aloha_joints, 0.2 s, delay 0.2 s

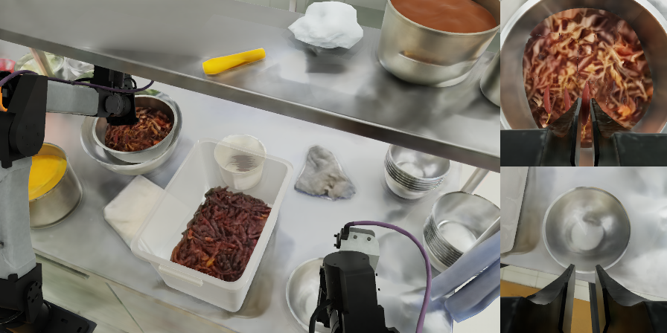R joints 32 49 25 -21 14 14, 222 -202 207, 71 16 -68, 21 -98 0, 21. L joints 12 127 82 0 -9 -9, 529 432 131, 66 29 -69, 41 -91 1, 9. Camera -61 -153 872, 58 23 -78, 37 -93 0
[0.208, 2.223, 1.437, 0.007, -0.149, -0.164, 0.10, 0.552, 0.847, 0.430, -0.365, 0.242, 0.237, 0.25]

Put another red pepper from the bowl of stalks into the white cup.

[0.208, 2.206, 1.450, 0.004, -0.142, -0.158, 0.07, 0.552, 0.847, 0.430, -0.365, 0.242, 0.237, 0.26]
